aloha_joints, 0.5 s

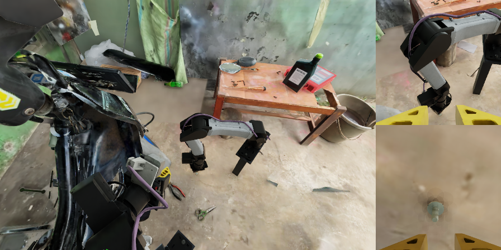R joints 41 171 62 19 0 75, 198 -136 58, 0 1 -100, -56 -83 -1, 18. L joints -10 48 60 -62 60 45, 143 138 691, 16 -91 -38, -98 -18 1, 18. Camera -28 231 1151, 38 -45 -81, -76 -64 0
[-0.181, 0.835, 1.045, -1.077, 1.047, 0.789, 0.19, 0.712, 2.979, 1.090, 0.323, -0.005, 1.315, 0.19]

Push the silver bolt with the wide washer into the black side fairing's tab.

[-0.180, 0.841, 1.042, -1.072, 1.046, 0.793, 0.19, 0.726, 3.042, 1.155, 0.319, -0.005, 1.338, 0.18]
